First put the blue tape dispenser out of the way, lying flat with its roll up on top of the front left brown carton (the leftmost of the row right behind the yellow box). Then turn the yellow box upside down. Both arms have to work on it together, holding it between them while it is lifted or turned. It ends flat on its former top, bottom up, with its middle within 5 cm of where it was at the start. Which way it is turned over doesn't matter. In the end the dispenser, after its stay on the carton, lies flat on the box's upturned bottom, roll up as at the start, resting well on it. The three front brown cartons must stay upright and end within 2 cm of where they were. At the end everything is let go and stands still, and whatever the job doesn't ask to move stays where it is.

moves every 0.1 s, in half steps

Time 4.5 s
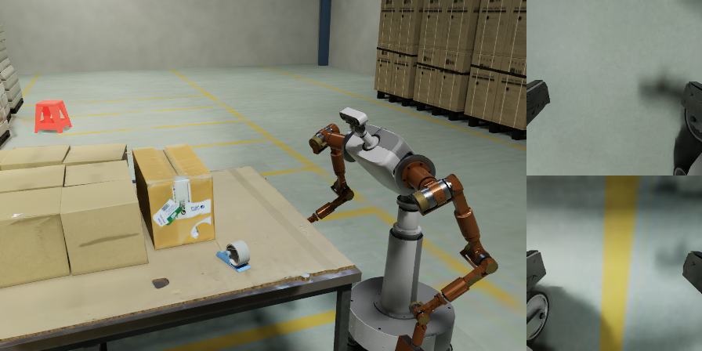C520 R542866832485599494461499592084e619751870 L647865634485599495462499593084e721742660

R500498506e502496505
R493490523499504508500e513488516
R488478551498510514500e527474535 L503500497
R485464578497512518500e537460552
R482446603496514524500e546444567
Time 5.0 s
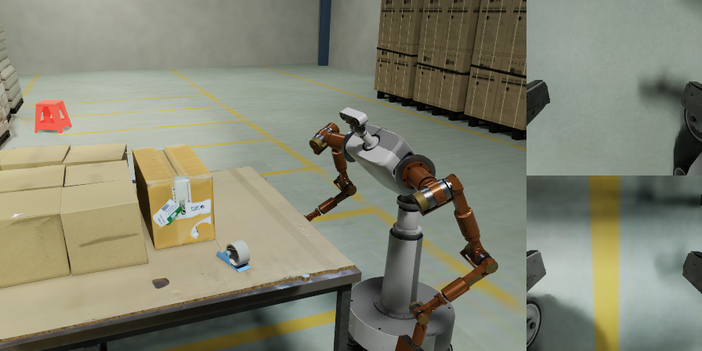C520 R540860845474596494468497595084e625744878 L647865634485599495462499592084e721742660

R476424626498516532500e554428580
R472400638498516536500e555410587
R464374641499516540500e554396589
R459344643497514544500e551378592
R462320634497510544500e546364588
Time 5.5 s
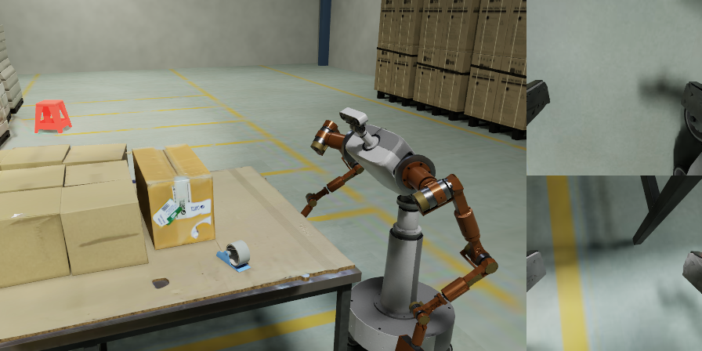C520 R529827882440580497485492598084e638718901 L647865634485599495462499592084e721742660

R458298619498506547500e538352582
R454278596496502546500e525344575
R456270571494498545500e515338564
R458270543493496543500e505340552
R464280520493492538500e491344542
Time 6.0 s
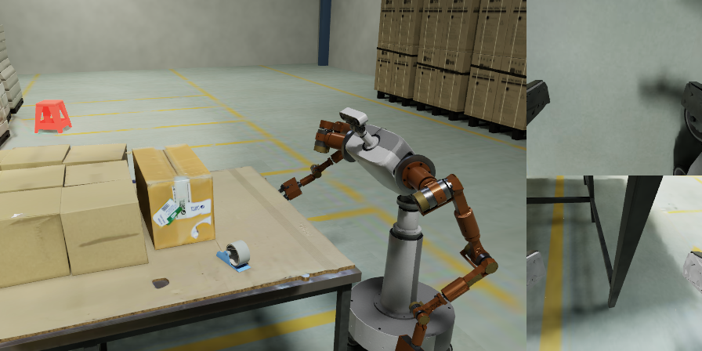C520 R516767902412547494489492599084e642678918 L647865634485599495462499592084e721742660

R469294502487492536500e483352532
R475310483489488532500e476362522
R480334475489490526500e472378515
R484364470491490522500e471400508
R488392471491492516500e472418504
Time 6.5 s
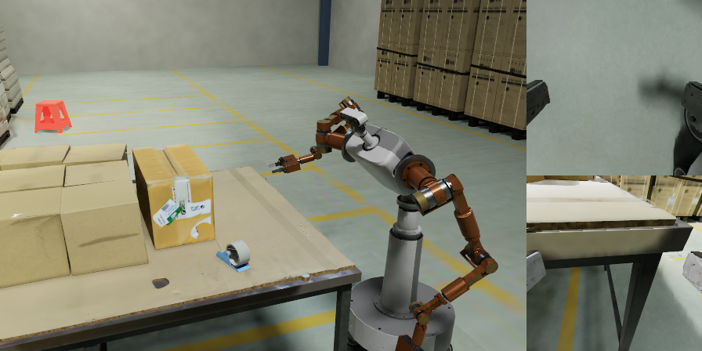C520 R510726898404523483482497598084e637647923 L647865634485599495462499592084e721742660

R494426478494494510500e480440501
R497458486495496507500e489468500
R500484494e496488498
R501496498
hold
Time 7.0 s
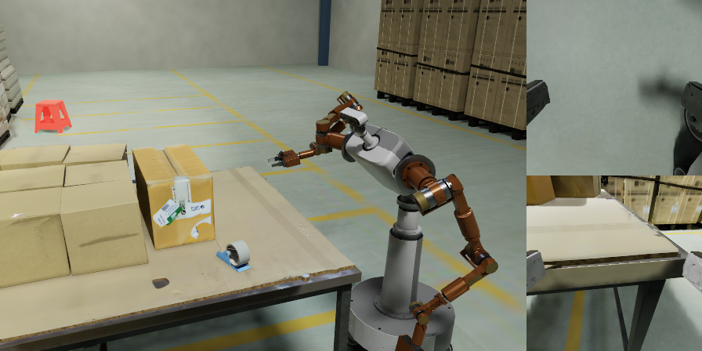C520 R509715895404518480480500598084e634639924 L647865634485599495462499592084e721742660

R501498498
R502498496
R502498496
R500498500
L497500492e500500496
L485496474498500506500e501502481
L468492450495498513500e505500461
L454486423494498519500e505500440
L440476400492500525500e504498422
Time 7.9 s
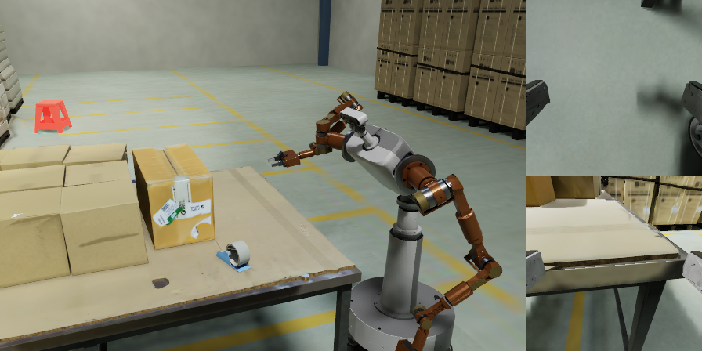C520 R509715894404518480479500598084e634639924 L639862622475596491461498592084e722742649

L427464382490500530500e505492405
L416450373491500533500e501488392
L406432364491502537500e497480382
L397412356492502540500e493470370
L392394358495504543500e486462365
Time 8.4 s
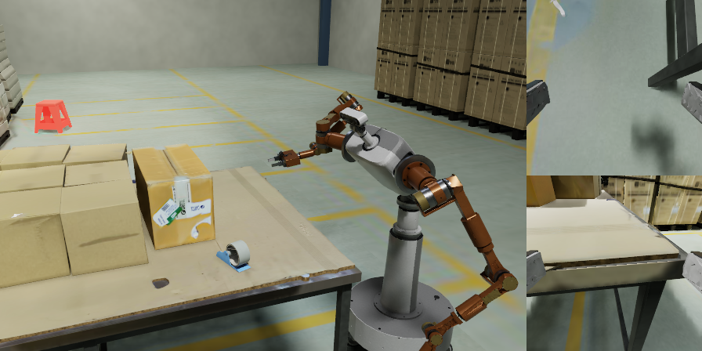C520 R509715894404518480479500598084e634639924 L614844586443581485463491592084e721736619

L388376363497508544500e481450362
L386356373497510544500e473438361
L384336381499512545500e466424361
L390324399502516542500e461414367
L395312414504518543500e454404375
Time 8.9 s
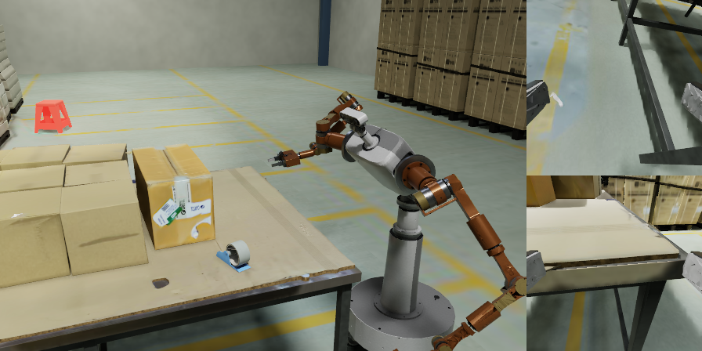C520 R509715894404518480479500598084e634639924 L583802556414550494480478595084e713718584

L399302430505520541500e450396384
L407298447506522537500e445392397
L417296464507524535500e442388409
L427302479508524533500e442390424
L438314494508526529500e443396440
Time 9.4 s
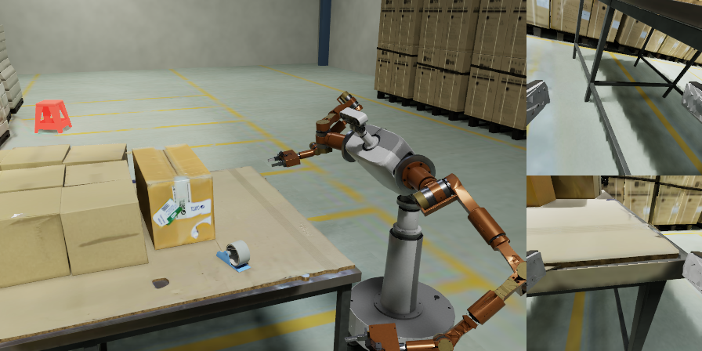C520 R509715894404518480479500598084e634639924 L561749546403518516510468594084e698690560

L446328504507524525500e444400451
L457342510506522522500e449406462
L465358516506522518500e451414471
L473382517505520513500e459426479
L481410516504516510500e467444486
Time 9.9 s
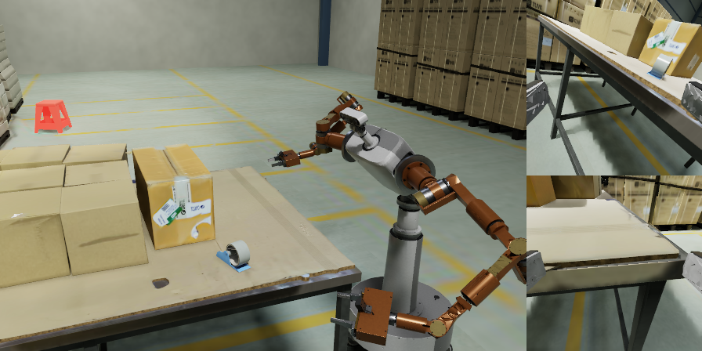C520 R509715894404518480479500598084e634639924 L551711549407499536534466588084e686668551

L486434514503512508500e475458492
L493462508500506504500e486476497
L498484504e496490498
hold
hold
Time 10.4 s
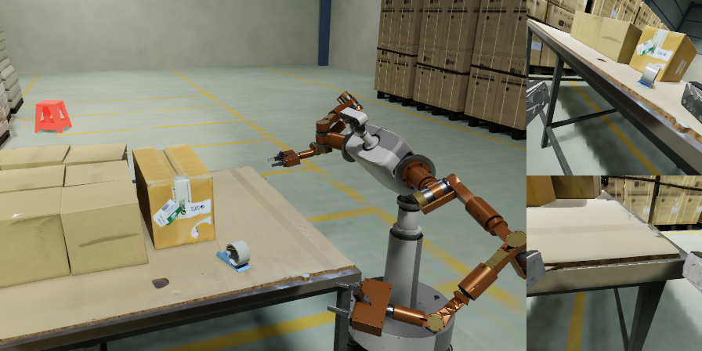C520 R509715894404518480479500598084e633639924 L550704550408496540538466586084e683663550

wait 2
B504497499
B508493499
B511490500
B514488500
B514487499
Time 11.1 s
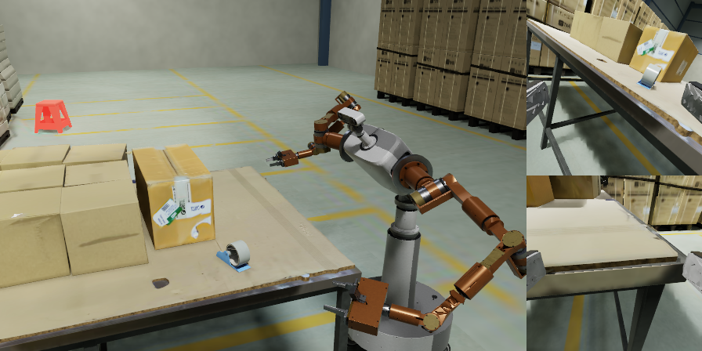C520 R507715895404518480479500598084e631639924 L547704551408496540538466586084e681663551

B515487500
B515487500
B515488500
B515488500
B514488500
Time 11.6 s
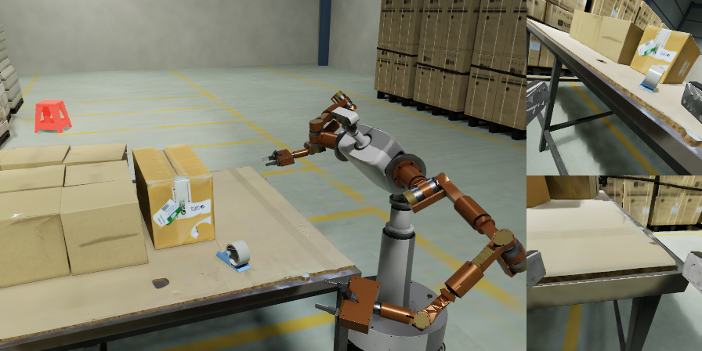C520 R500715898404518480479500598084e625639927 L541704554408496540538466586084e674663553

B514487500
B514487500
B515487500
B515487499
B515487500
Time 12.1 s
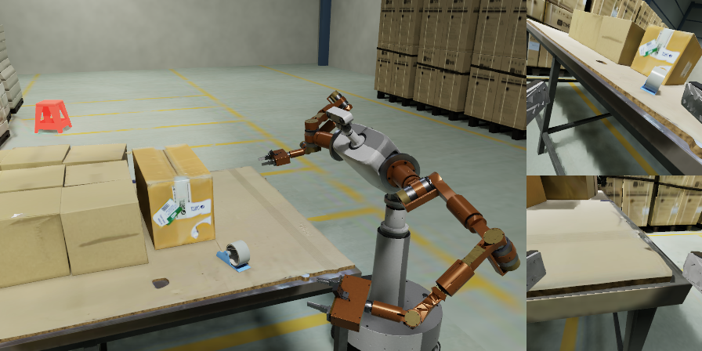C520 R495715899404518480479500598084e619639929 L536704555408496540538466586084e669663555

B515487500
B515487500
B515488500
B515488500
B514488500
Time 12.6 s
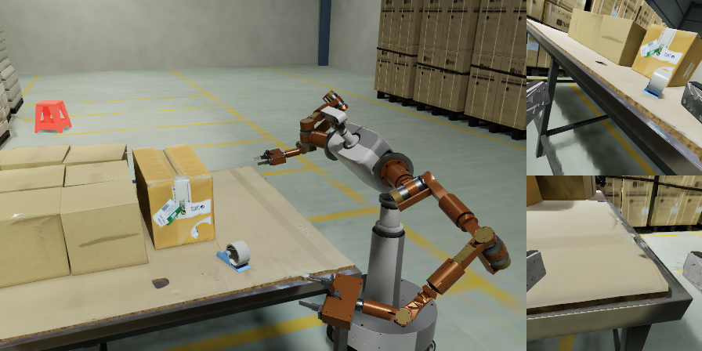C520 R488715902404518480479500598084e613639931 L529704558408496540538466586084e662663557

B514487500
B514487499
B515487500
B515487500
B515487500
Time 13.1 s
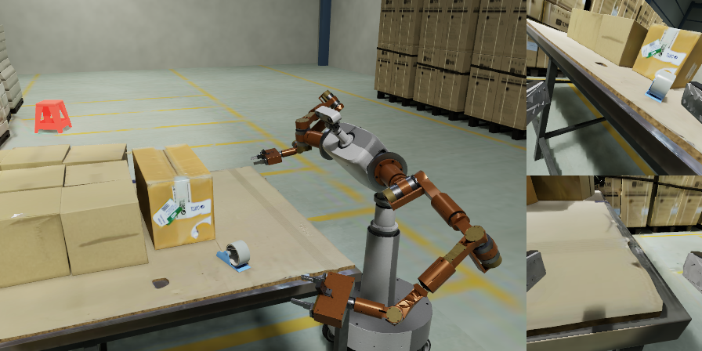C520 R483715904404518480479500598084e608639933 L524704559408496540538466586084e657663559

B515487500
B514488500
B514488500
B514488500
B515487500
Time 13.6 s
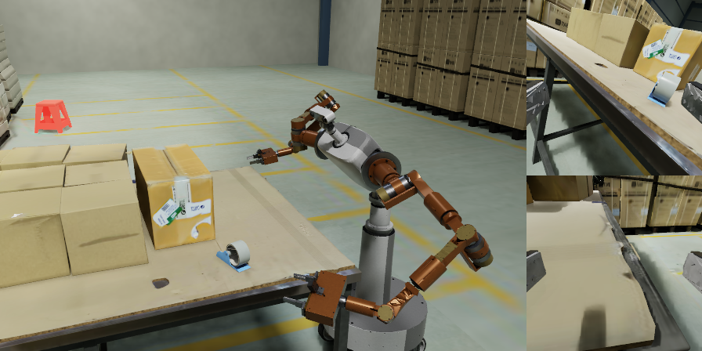C520 R477715906404518480479500598084e601639935 L518704562408496540538466586084e651663561

B515487500
B515487500
B515487500
B515487500
B515487500
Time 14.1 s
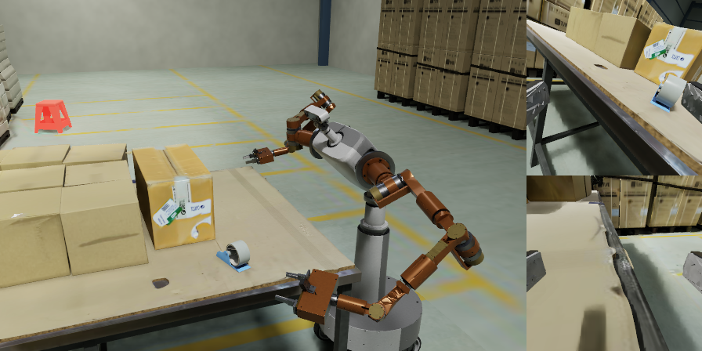C520 R471715908404518480479500598084e595639937 L512704564408496540538466586084e645663563

B515487500
B514488500
B514488500
B514488500
B515487500
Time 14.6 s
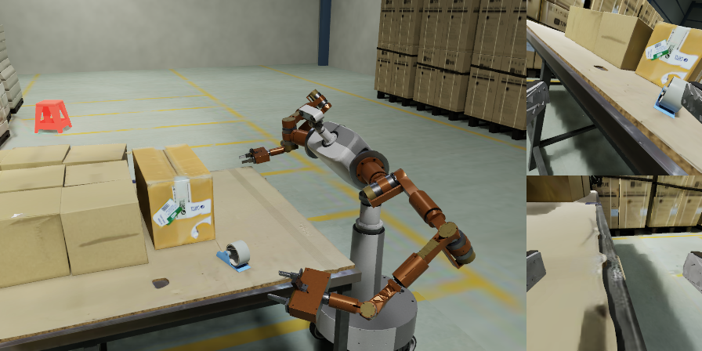C520 R465715910404518480479500598084e590639939 L506704566408496540538466586084e639663565

B515487500
B515487500
B515487500
B515487500
B515487500
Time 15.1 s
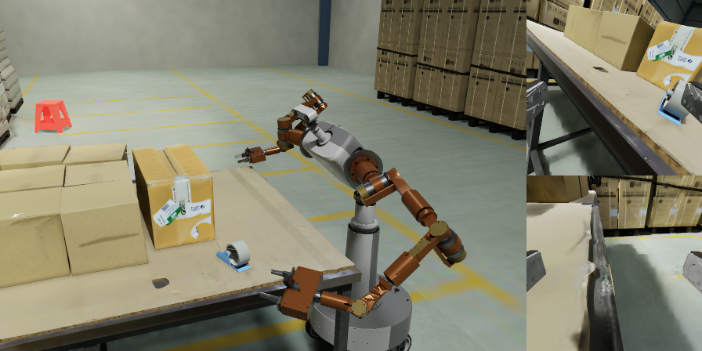C520 R459715912404518480479500598084e584639941 L500704568408496540538466586084e633663567

B514487500
B514488500
B514488500
B515488500
B515487500
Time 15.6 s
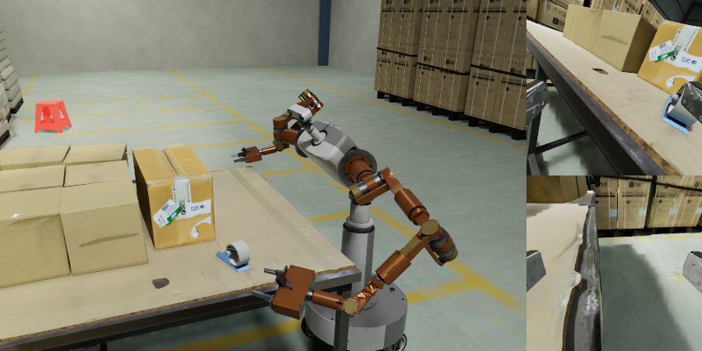C520 R453715914404518480479500598084e578639943 L494704570408496540538466586084e627663569

B515487500
B515487500
B515487500
B514487500
B514487500
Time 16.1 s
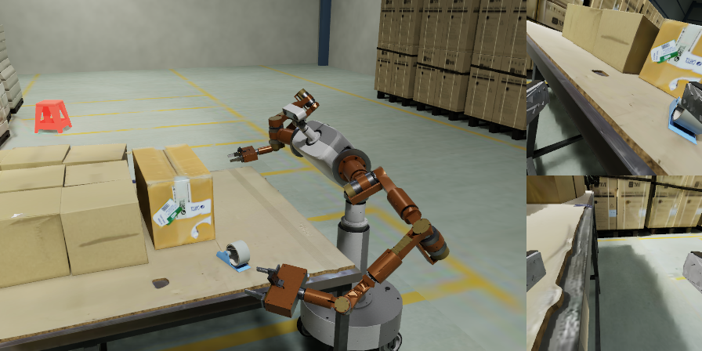C520 R447715916404518480479500598084e572639945 L488704572408496540538466586084e621663571

B514487500
B515488500
B515488500
B515488500
B515487500
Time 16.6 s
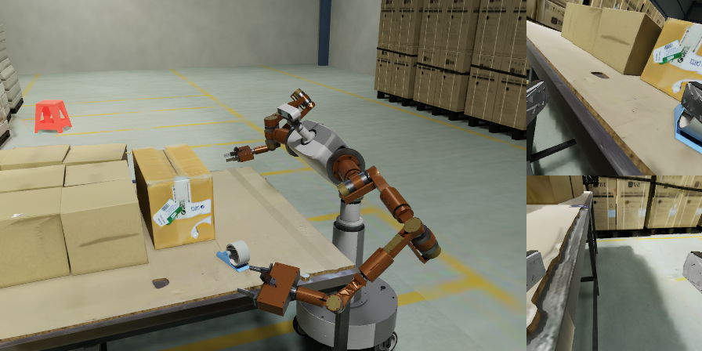C520 R442715918404518480479500598084e566639947 L482704574408496540538466586084e616663573

B514487500
B514487500
B515487500
B515487500
B515487500
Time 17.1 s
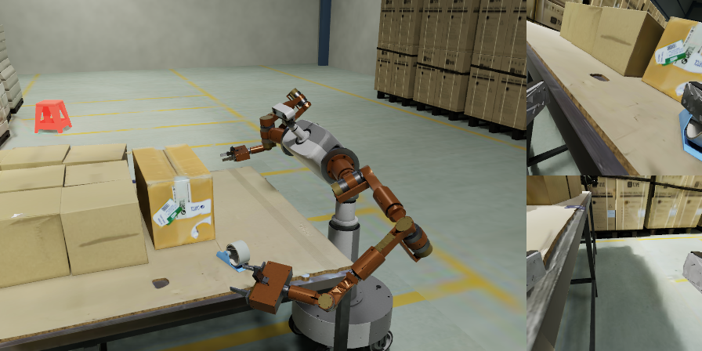C520 R436715920404518480479500598084e560639949 L476704576408496540538466586084e610663575

B515487500
B515488500
B514488500
B514488500
B514487500
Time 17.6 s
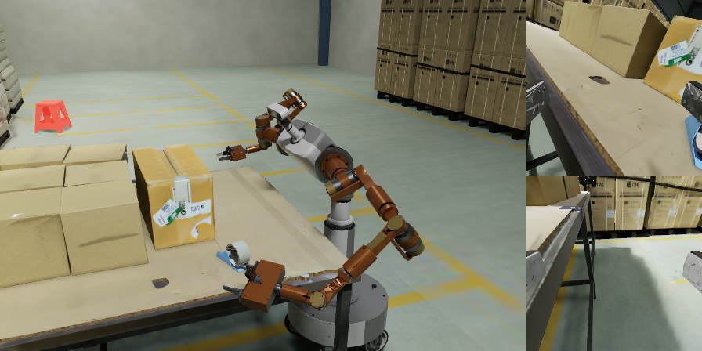C520 R430715922404518480479500598084e555639951 L471704578408496540538466586084e604663577

B515487500
B515487500
B515487500
B515487500
B515488500
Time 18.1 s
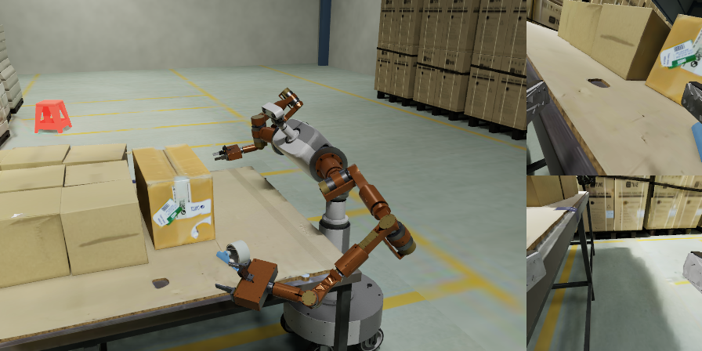C520 R424715924404518480479500598084e549639953 L465704580408496540538466586084e598663579

B515488500
B514488500
B514487500
B514487500
B515487500
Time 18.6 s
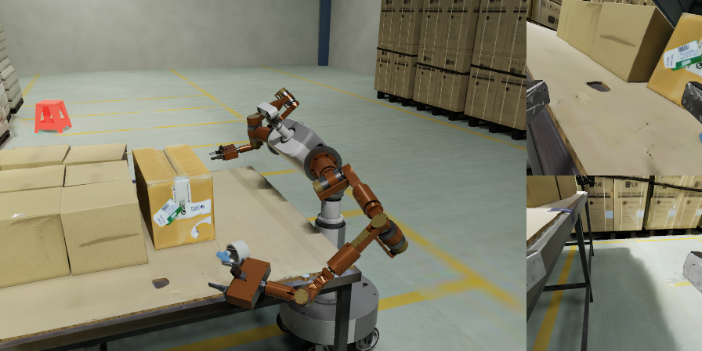C520 R418715926404518480479500598084e543639955 L459704582408496540538466586084e592663581

B515487500
B515487500
B515487500
B515487500
B515487500
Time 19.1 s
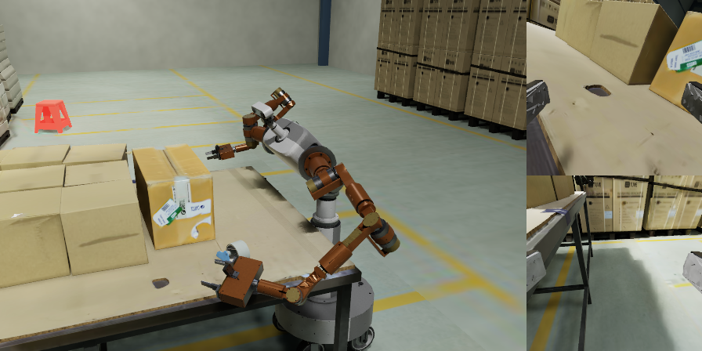C520 R412715928404518480479500598084e537639957 L453704584408496540538466586084e586663583

B514488500
B514488500
B514488500
B515487500
B515487500
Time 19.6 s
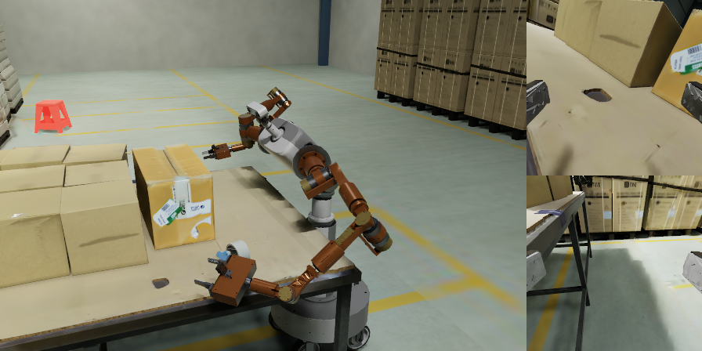C520 R407715930404518480479500598084e531639959 L447704586408496540538466586084e581663585

B515487500
B511490500
B507494500
hold
hold
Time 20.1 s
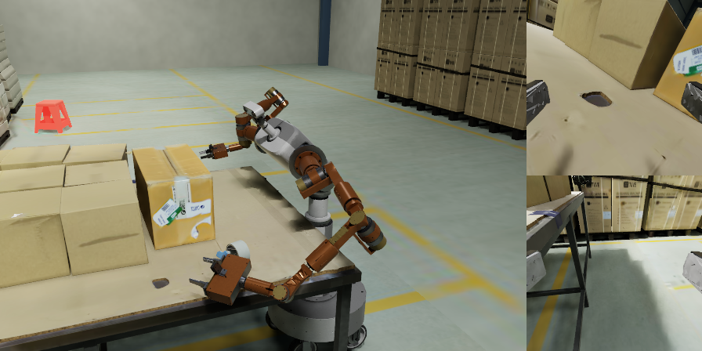C520 R403715931404518480479500598084e528639960 L444704587408496540538466586084e576661586

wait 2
L495494517498506499500e492494499
L481478568489522495500e476470495
L476460626478540491500e459436494
L491454659464550487500e452400500
L521454660453554483500e456368512
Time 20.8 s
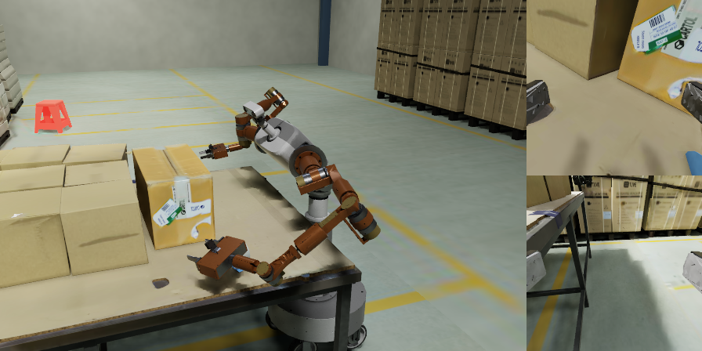C520 R403715931404518480479500598084e527639960 L442697615425514565562478576084e570647587

L558470632445552475500e477352530
L588484592437544474500e502346548
L608498542435532474500e527354565
L617500500441518476500e549370576
L607498475450508480500e558398575
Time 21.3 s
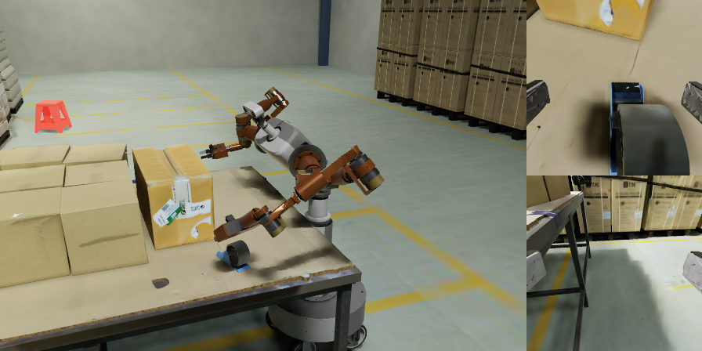C520 R403715932404518480480500598084e528639960 L467696631457566562580495559084e572612600

L586498470463502485500e552432562
L552496478478500491500e534462540
L519496490491500496500e513486516
L503498497
hold
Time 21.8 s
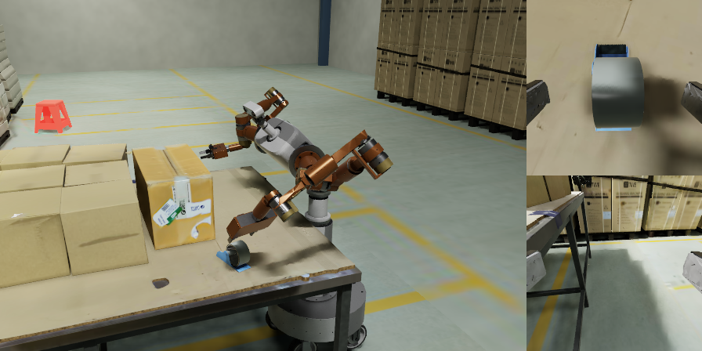C520 R403715931404518480480500598084e528639960 L477696627462577552580499559084e579603608

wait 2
L493512508e494506493
L475542524e472514480
L461572542500498500500e452526465
L462584551501496498500e447534461
L468574547501494498500e452536465
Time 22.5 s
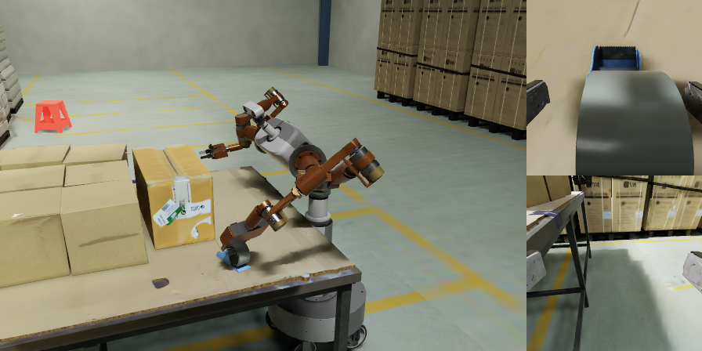C520 R403715931404518480479500598084e527639960 L469710636461577551579500562084e570608601

L480548533e469526476
L494520515e487512490
L498504504
L500500500
hold
hold
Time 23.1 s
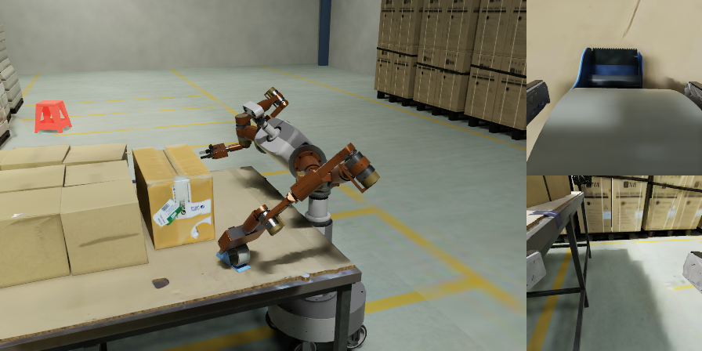C520 R403715931404518480479500598084e527639960 L468715639461577551578499562084e567611599

L500500500502500501460
L500500500502500501460
L498500499499500502460
L500500500500500500460
L500500500500500500460
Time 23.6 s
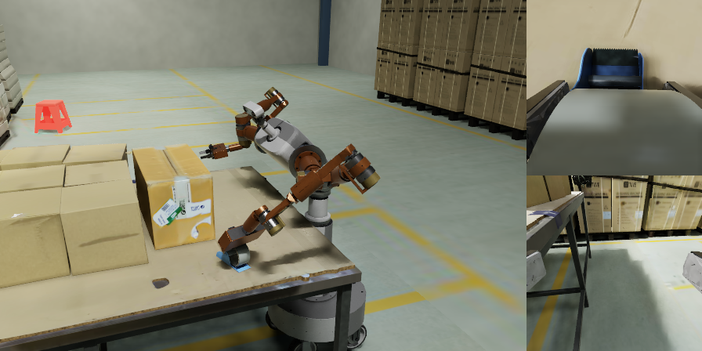C520 R403715931404518480479500598084e527639960 L468715639460577551578499562057e567611599

L500500500500500500460
L500488500
L500478500
L500472500
L498470499
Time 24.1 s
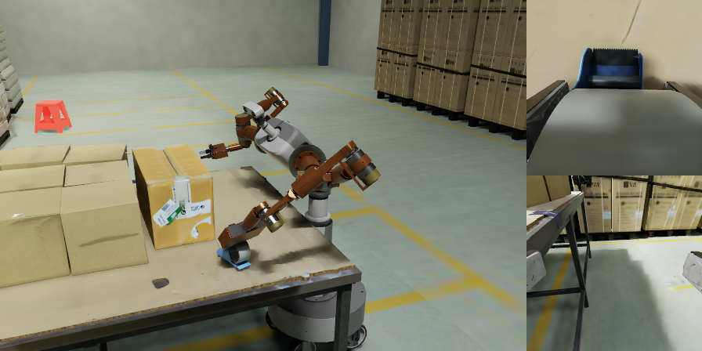C520 R403715931404518480479500598084e528639960 L468711639461577551578499562057e568609600

L498472499
L500472500
L500472500
L498470499
L498480499
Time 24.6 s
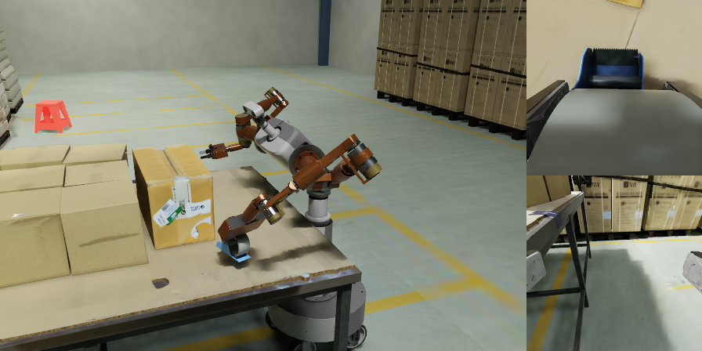C520 R403715931404518480479500598084e527639960 L468704639461577551578499562057e569605603

L500494500
hold
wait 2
L490490487500496500490e496492505
L466464456497486497490e482472517
L434430423496476494490e460446533
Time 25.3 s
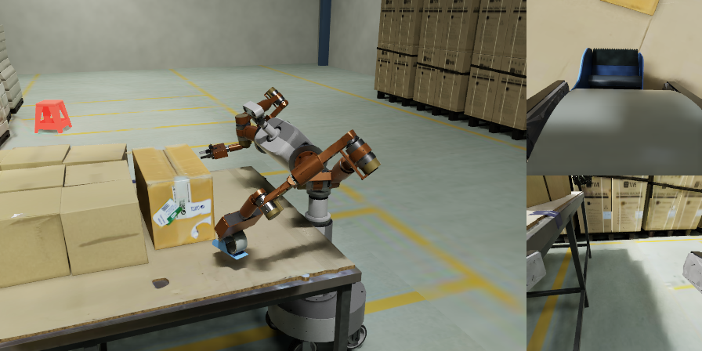C520 R403715931404518480479500598084e527639960 L463697632458578547573499568057e566600607

L403392410495470496490e437428548
L378362424499468497490e417422559
L361344454501472503490e404426566
L357342489502478505490e399438567
L371362520504486506490e406454561
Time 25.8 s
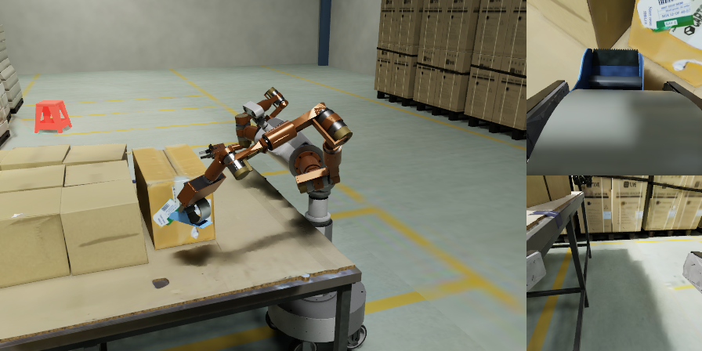C520 R403715931404518480479500598084e527639960 L429659619446577535554498584057e546583621

L392390538506494507490e421470550
L438440531e449486529
L478480512e480494511
L495498502
hold
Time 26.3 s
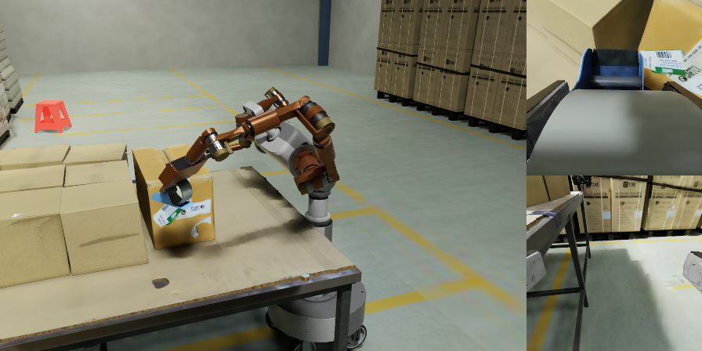C520 R403715932404518480480500598084e528639960 L417648625445575536553498585057e535579627

hold
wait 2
L487498495500494500490e489498506
L449494482498482495490e452492528
L400488475495470491490e402490555
L358488487492464493490e362500579
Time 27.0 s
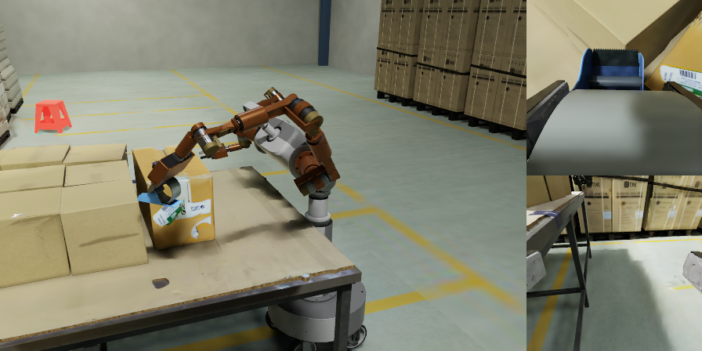C520 R403715931404518480479500598084e527639960 L402645619442577525537497593057e522579635

L327492522491464496490e337516597
L309506564493470497490e328540607
L309520605496478500490e335562605
L332534630498486504490e363570597
L373538625503494503490e398566579
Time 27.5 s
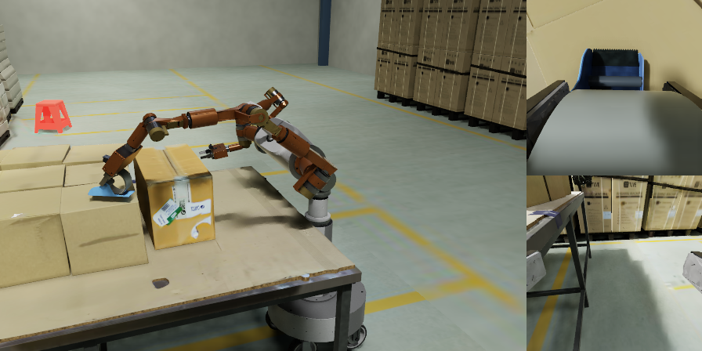C520 R403715931404518480480500598084e527639960 L356647642437578509514500599057e484590660

L426534584e439546549
L472518536e477518519
L496504505
hold
hold
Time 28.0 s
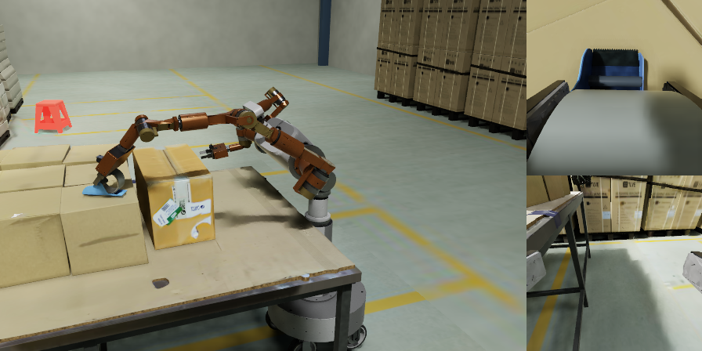C520 R403715932404518480480500598084e528639960 L349650651438578509514500599057e476595666

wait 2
L500508500e502498501
L500522500e502498501
L501524498e502498501
L501514498e502498501
L503506499
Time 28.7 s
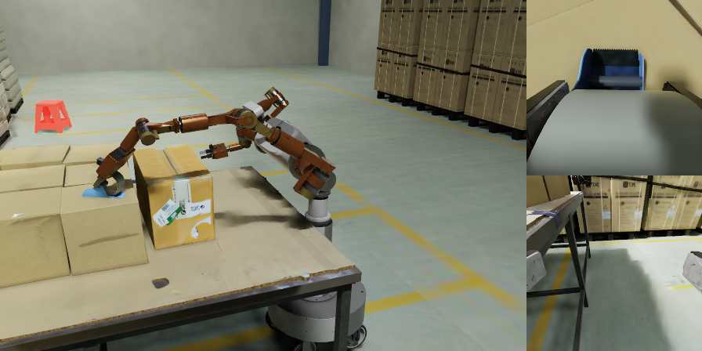C520 R403715932404518480480500598084e528639960 L349652650437577509514500599057e476595666

hold
hold
hold
L501500498500498500528
L501500498500498500528
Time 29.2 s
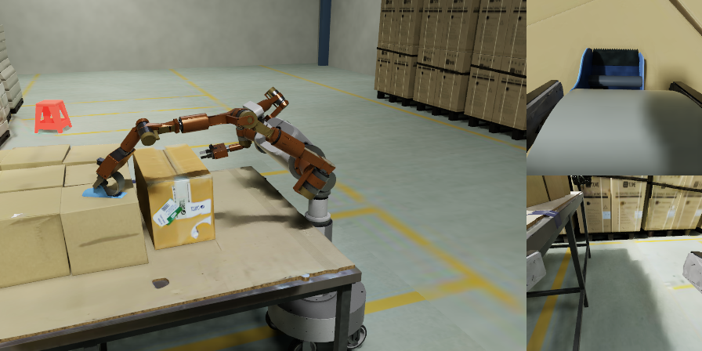C520 R403715932404518480480500598084e528639960 L349652650437577509514499599074e476594666

L500502500500500500519
hold
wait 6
L505496498500502500500e504498495
L515490495500508500500e511492489
L528480494503516499500e518488482
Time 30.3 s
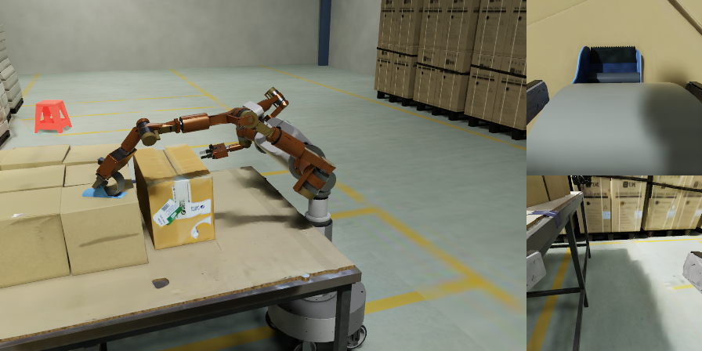C520 R403715932404518480480500598084e528639960 L350652651437577512519500598084e478593665

L540468492504522500500e527482472
L548460494503528503500e535478467
L558450495504532506500e541474463
L566440497507536509500e545474458
L567436499507540514500e546478456
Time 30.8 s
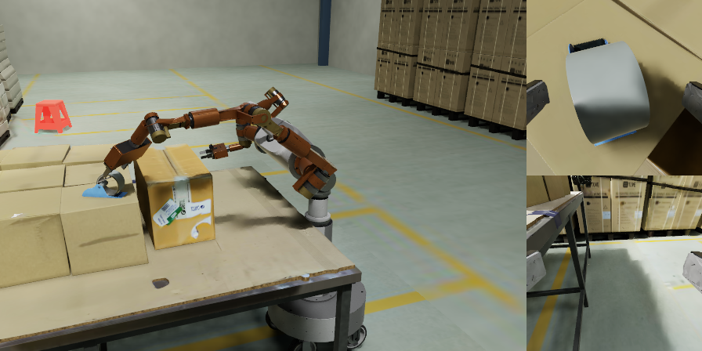C520 R403715932404518480480500598084e528639960 L365639650441573534548498588084e487588656

L569432500507540516500e548480457
L571430501507540520500e548482457
L568430502508538523500e549484459
L560438501506532522500e542488465
L551448501505526519500e537490474
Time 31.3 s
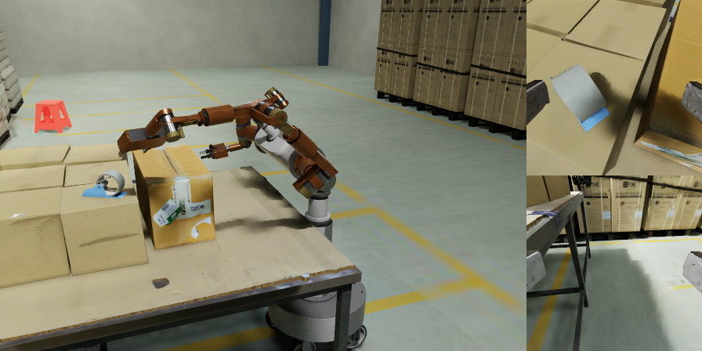C520 R403715932404518480480500598084e528639960 L382622651444559558575506566084e498584646

L540460501505518515500e527492481
L522476498503510510500e518496488
L510490497500504504500e509498495
hold
hold
